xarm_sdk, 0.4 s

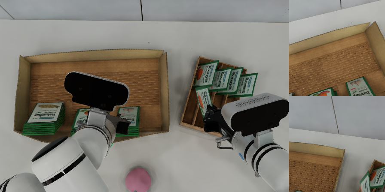R 422 -129 192, 53 28 -80, 31 -94 -13, 2. L 401 90 203, 34 -2 -94, -24 -97 -7, 21. Camera 306 -3 863, 21 3 -98, 2 -100 -3
right.set_servo_cartesian([421.7, -129.0, 191.8, -170.8, -36.2, 12.6])
right.set_gripper_position(27)
left.set_servo_cartesian([401.4, 89.6, 203.3, -175.9, -19.5, -15.5])
left.set_gripper_position(305)

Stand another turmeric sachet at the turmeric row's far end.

right.set_servo_cartesian([434.8, -80.0, 195.2, -201.7, -32.2, 60.0])
right.set_gripper_position(0)
left.set_servo_cartesian([423.0, 47.7, 223.8, -201.2, -6.6, 28.1])
left.set_gripper_position(384)
